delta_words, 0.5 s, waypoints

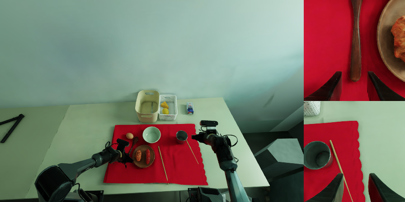R 270 703 351, 5 83 56, 99 0 -10, 31. L -205 869 299, 10 96 27, 94 0 -35, 32. Camera 920, -3 75 66, 100 3 0

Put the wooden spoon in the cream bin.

R tipaway 0 open 1 L right 2 down 40 away 3 tipaway 0 close 2
